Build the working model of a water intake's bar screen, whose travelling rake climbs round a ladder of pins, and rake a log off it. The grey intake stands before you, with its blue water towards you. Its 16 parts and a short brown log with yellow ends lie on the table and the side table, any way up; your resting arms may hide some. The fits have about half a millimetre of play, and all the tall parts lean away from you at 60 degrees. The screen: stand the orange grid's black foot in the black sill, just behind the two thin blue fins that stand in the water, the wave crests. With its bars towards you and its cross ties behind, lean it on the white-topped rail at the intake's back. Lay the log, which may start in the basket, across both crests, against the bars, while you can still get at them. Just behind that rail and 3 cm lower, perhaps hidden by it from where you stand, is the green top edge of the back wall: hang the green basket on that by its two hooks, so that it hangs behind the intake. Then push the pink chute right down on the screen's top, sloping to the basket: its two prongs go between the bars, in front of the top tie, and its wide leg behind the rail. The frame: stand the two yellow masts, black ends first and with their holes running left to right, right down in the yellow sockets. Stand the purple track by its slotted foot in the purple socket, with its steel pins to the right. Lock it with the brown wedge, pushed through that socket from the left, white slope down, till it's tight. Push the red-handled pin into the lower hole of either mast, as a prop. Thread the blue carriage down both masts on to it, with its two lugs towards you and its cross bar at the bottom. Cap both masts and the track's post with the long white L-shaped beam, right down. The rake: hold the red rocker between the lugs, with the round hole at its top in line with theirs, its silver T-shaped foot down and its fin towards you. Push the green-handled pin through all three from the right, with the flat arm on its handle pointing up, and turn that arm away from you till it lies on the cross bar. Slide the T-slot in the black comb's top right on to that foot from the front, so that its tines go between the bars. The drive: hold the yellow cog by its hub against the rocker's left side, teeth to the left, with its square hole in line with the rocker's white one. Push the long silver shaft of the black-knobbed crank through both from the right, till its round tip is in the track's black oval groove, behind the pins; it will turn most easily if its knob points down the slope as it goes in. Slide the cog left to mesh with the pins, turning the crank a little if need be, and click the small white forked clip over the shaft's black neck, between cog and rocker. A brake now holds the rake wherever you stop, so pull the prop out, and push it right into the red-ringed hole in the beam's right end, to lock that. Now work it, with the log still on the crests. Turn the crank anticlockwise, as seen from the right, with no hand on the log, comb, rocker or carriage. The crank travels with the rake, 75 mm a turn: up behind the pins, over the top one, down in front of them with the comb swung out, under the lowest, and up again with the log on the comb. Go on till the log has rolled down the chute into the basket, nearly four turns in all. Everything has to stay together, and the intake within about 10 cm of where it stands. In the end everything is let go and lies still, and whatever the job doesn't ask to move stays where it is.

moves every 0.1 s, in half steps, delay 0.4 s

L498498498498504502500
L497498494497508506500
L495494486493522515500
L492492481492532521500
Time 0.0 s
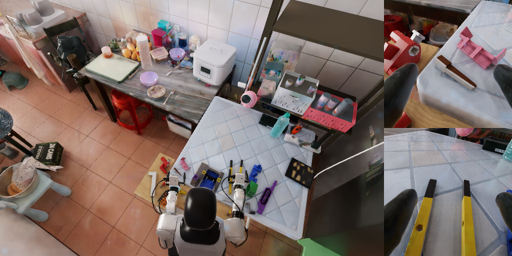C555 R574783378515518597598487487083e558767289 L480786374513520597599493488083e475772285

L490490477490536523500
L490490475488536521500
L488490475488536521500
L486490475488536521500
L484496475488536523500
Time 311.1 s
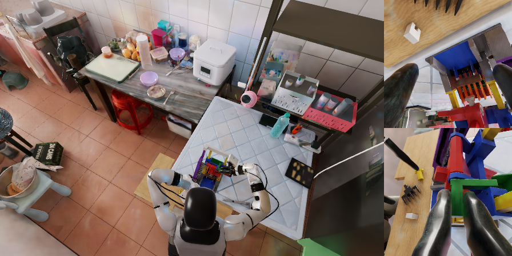C555 R541757366418554520540529587012e582735314 L514775341522595524447490584082e465709338

R502502500477504510490 L481520486489510513500
R502502500487504507490 L483516490491508511500
R500502500490504505490 L485516489491508511500
R500502500492504503490e504486502 L485516487491510513500
R500502498492504503490e504484500 L485514487491508511500
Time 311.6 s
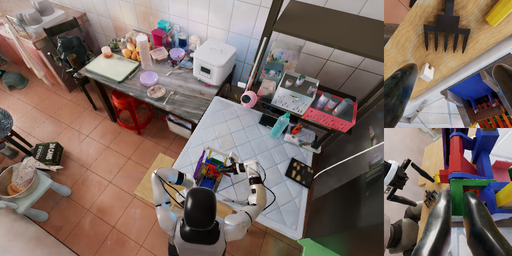C555 R540757365412547507535554577012e579733319 L508782336508599509465495593082e469711339

R500502498492504505490 L485514487491506511500
R500502498492504505490 L485514487491506511500
R500502498494502503490 L485514489493506509500
L487510493495504507500
L491506495496502504500
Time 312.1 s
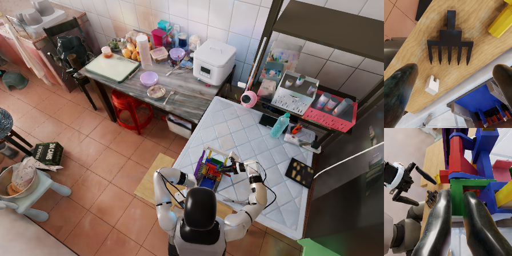C555 R540757366411546507534556576012e579731320 L505785334502600503471498596082e471713340

L494502497
L495502494
L496502496
L496502496
L496502496
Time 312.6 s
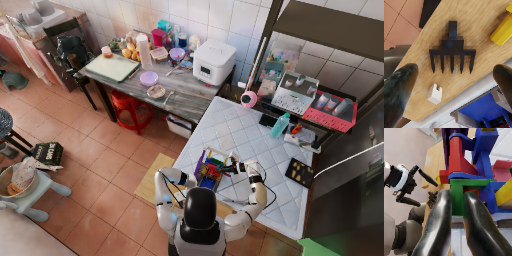C555 R541757366411545507534557575012e579731320 L504787333499600501475499597082e472714340

hold
hold
hold
hold
L502514496498500500492
L501528492498500500492
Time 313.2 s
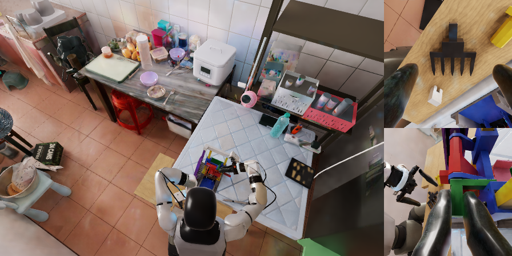C555 R540757366411545507534557575012e579731320 L503787333498600500475499597082e472714341

L502534496500500498495
L500532504
L501526508
L501522506
L500516504
L500512504
L502506504
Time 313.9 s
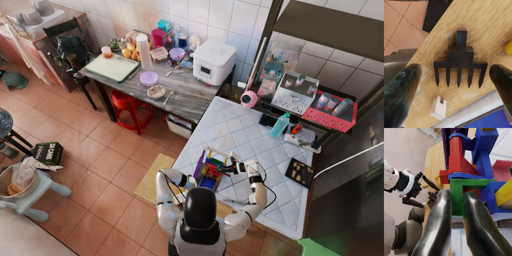C555 R540757366411545507534557575012e579731320 L503793331498600497475502597074e473718341

L502502502
L502502502500500500460
L500500502500500500460
L500500500500500500460
L500500500500500500460
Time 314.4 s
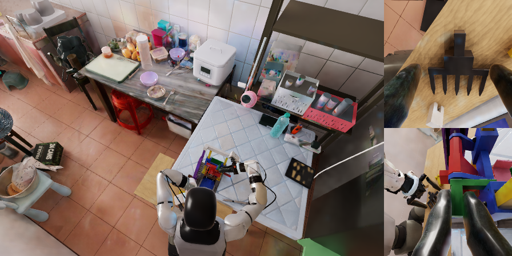C555 R540757366411545507534557575012e579731320 L503796331498600498475501597074e473721341

L500500500500500500460
L500492502
L500484500
L500464500
L500450496
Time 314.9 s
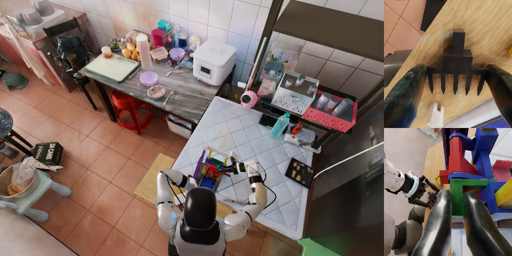C555 R540757366411545507534557575012e579731320 L503796331498600498475501597062e473720341

L500462496
L499482492
L501494494
L502496496
L502496500
L502496500
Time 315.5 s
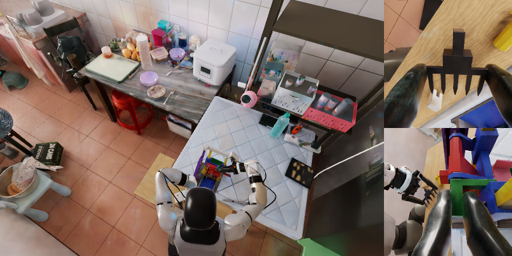C555 R540757366411545507534557575012e579731320 L503789332498600500475500597062e473716341

hold
hold
hold
hold
R500500500500500500490 L500498500498496496490
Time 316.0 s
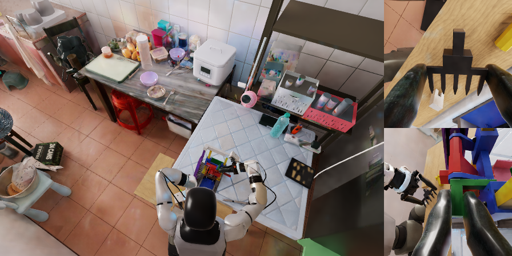C555 R540757366411545507534557574012e579731320 L503789332498600499475500597062e472715341

L500498502495492492490
R500500500502500500514 L502494504488484483490
R500500500502500500512 L507492505484478475490
R507490505502500500509 L507490509481474472490
R517480510 L509490509481474472490
R523472514 L509490511481474470490
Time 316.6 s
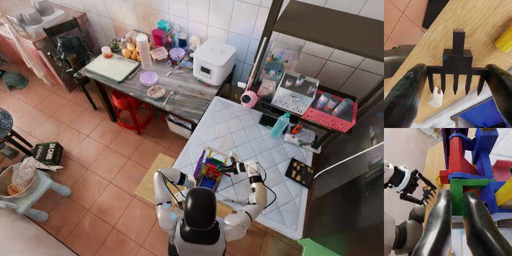C555 R540757366411545507534557574013e579731320 L503788332501600496471504596062e470715340

R528474515 L509488511481474470490
R532472517 L507488513481474470490
R532470517e490448517 L507488513481474470490
R516476504512504503518 L507488513481472470490
R501482494523508514518 L507486513481472470490
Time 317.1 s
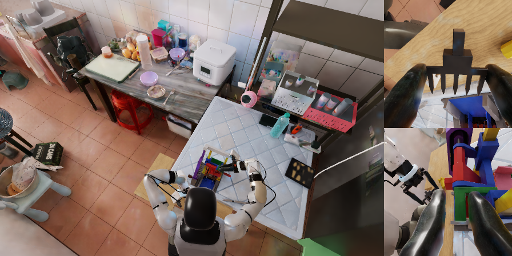C555 R541753367410542506532558575022e578729321 L504785333524596483455527585062e458717337

R484486483532508519509 L507486513481472470490
R471468489540506522500 L509486513481472470490
R467464489546508522500 L507486513481472470490
R465466489548510520500 L507486513479470470490
R458470486548512516500 L507484515479470470490
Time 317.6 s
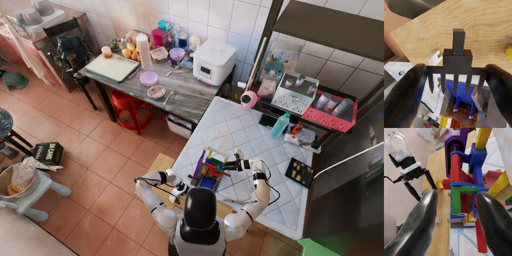C555 R544750367409541511534553578039e580724320 L504782336549584477446550568062e450719332

R454474484547516514500 L509484515479470468490
R452478480547516512500 L507484515481470468490
R452478480549518511500 L507484515481470468490
R454482480549518509500 L505482516479470470490
R456490476549518507500 L505482516479470470490
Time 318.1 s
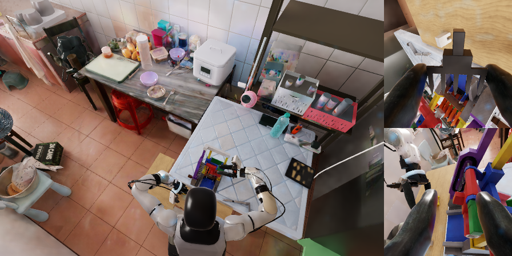C555 R536749363406524527534535588039e587730308 L505779339571567478447571546062e445722329

R457502470547518508500 L503482516479468470490e486524483
R459512466547518508500 L503484516479468470490e486524483
R458526460545518506500 L506480518481468468490
R459534454545516506500 L506478520481470468490
R459540450545516506500 L504482518479468468490
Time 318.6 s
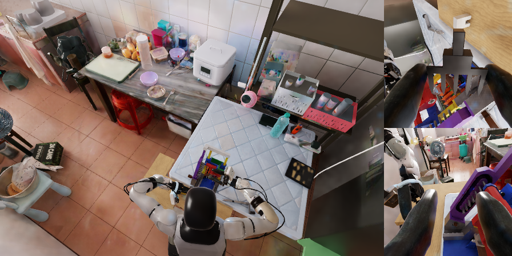C555 R525749358410504543543511590039e588738298 L506776341588546487457588522062e443726326

R463542451543516504500 L502484518481470472490
R474532462528510499500 L501488512488478479490
R488518475514502495500 L503486510486480479490
R497508486506498495500 L503486508481476474490
R497504490e495504488 L503486510477472470490
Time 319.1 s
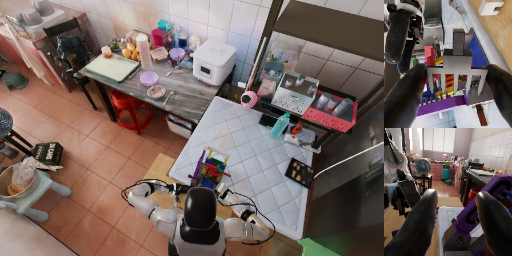C555 R516755350418481554556489582039e581752291 L506773345597524503476597499062e441730323

R499504490e495504488 L503484512477470468490
R499504492 L503482512479470468490
R499504492 L503484512479470470490
R497502492 L503484512477470470490
R497500494 L503484512477470468490
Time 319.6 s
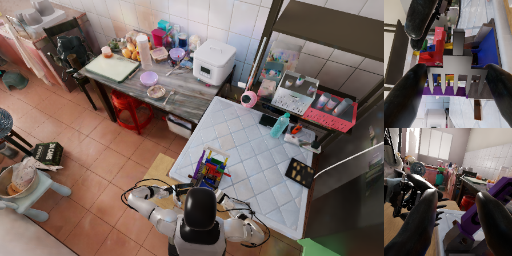C555 R514758347420476555559481578039e577757288 L506770347598507520496599484062e440733321

R498500496 L503484510477470468490
L501486510477470468490
L501486510477470470490
L501486510477470470490
L500490504486480479490
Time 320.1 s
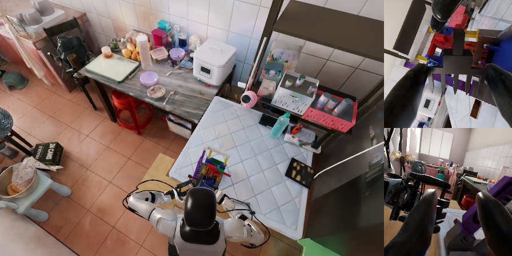C555 R514758346419477554558480579039e576757287 L506767350590490542523593471062e440738319

L500492504486482479490
L500490504482478476490
L501488506477474470490e506532483
L499488508477472470490e508534483
L500488504486480479490
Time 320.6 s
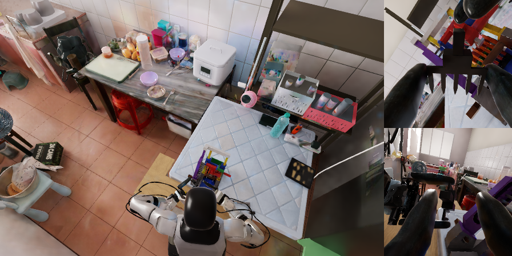C555 R514758346419477554558480579039e576757287 L505765353577480561548581466062e441743318

L502490500493492491490
L502498496
L501502494
L501502492
L503502492
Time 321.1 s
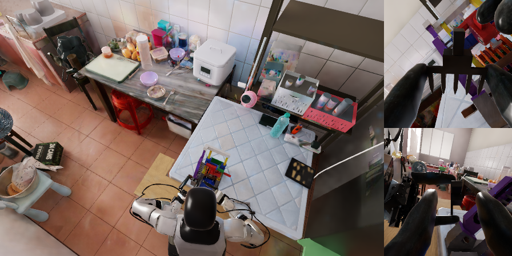C555 R514758346419477554558480579039e576757287 L505763355561477576567567467062e443748316

L501502494
L502502496
hold
hold
hold
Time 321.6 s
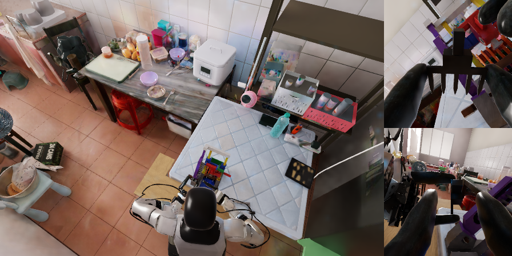C555 R514758346419477554558480579039e576757287 L505763355560477577568566467062e443748316

hold
R491498509500500500489
R482498518500502500489
R480500520500502500494
R484502518
R487500513
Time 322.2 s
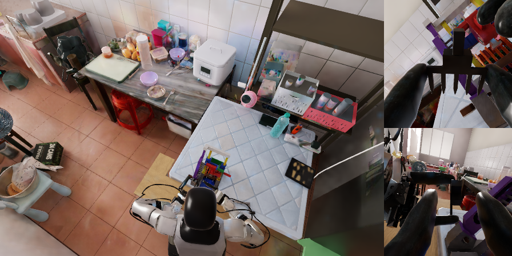C555 R513758346419477554558480579037e576757287 L505763355560478577568565466062e443748316

R487498513
R489498511
R489496509
R489496509
R487496511
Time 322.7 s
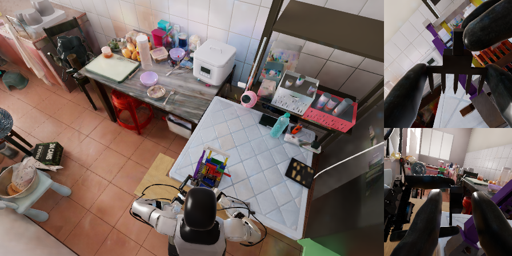C555 R509758349419476554558480579029e574759290 L505763354560478577567566466062e443748316

R491496509
R496498504
R500500502500500498471
R500500502500500498471
R500498502500500500485
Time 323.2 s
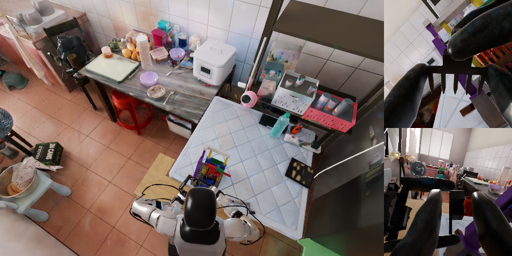C555 R507757351419477554558480579029e572760292 L505763354560478577567566466062e443748316

R500498502500500500488
R500498502500500500488
R500498502500500500488
hold
hold
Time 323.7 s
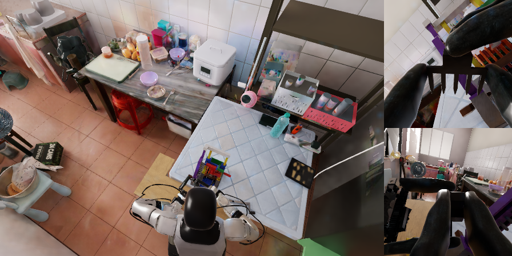C555 R507757351419477554558480579013e572760292 L505763354560478577567566466062e443748316

hold
hold
L500500500500500500514
L500500500500500500512
L500500500500500500510
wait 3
L491502491
L484504481
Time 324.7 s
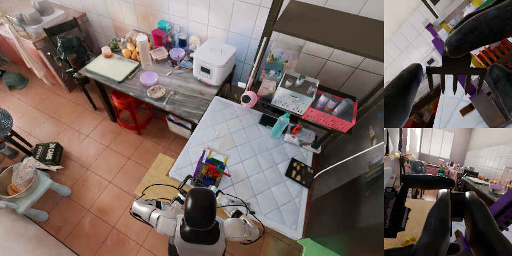C555 R506757351419477554558480579013e572760292 L505763354561478576567566466072e442748316

L475508468
L468510461
R504496498503508490490 L477508470
R510492495504518478490 L489502485
R507498489509520465490 L498500496
R503502488512518459490
R503514490514514455490 L496502500
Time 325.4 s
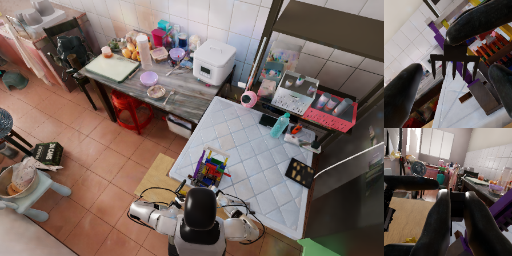C555 R507757351419477554559480578013e573760292 L501765349560478577567566466073e440747313

R503522490514512455490 L496504500
R507526493516512454490
R510526495516514454490
R518524502518516454490
R523520506518518456490
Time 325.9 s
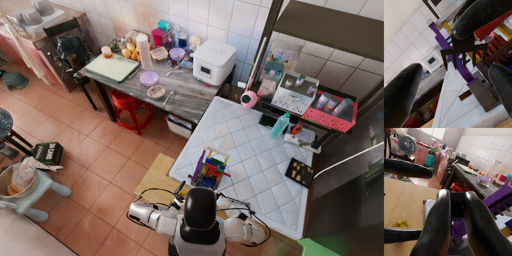C555 R508757349423494563560460569013e578756289 L500765348560477576568565466073e440747313

R531518513520516456490 L503508508489498493465
R536514517520516458490 L508514517479494486465
R546516524516508454490 L510520525468492479478e512522495
R553516529514502455490 L511522527466492477495e512522495
R538512523509500467490 L506512520478494484500
